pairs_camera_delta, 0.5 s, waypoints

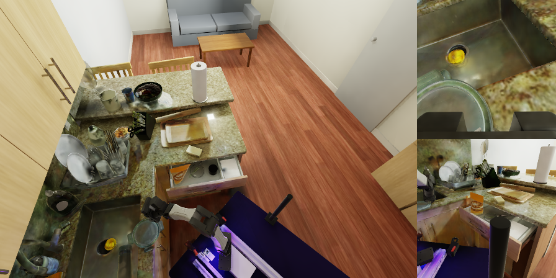R -356 502 1210, -78 41 47, 11 -65 75, 14. Camera 1426, 0 -62 -78

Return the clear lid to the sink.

position x=-3 y=-5 z=-10 rotation rx=-0.7 ry=+0.1 rz=-0.5 grip=-14
